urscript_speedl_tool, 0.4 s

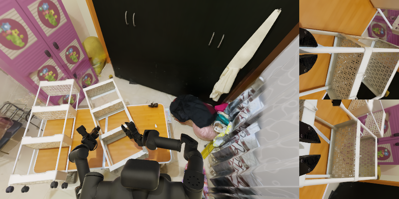R -202 1198 446, -57 49 65, 78 8 62, 23. L -444 1259 441, -5 67 74, 82 -39 41, 14. Camera 1446, 0 87 50, 100 0 0

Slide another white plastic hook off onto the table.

speedl(in_tool([0.012, -0.109, 0.039, 0.10, 0.05, -0.04]), a=5) # right
rq_move(198) # right
speedl(in_tool([0.000, 0.000, 0.000, 0.00, 0.00, 0.00]), a=5) # left
rq_move(255) # left
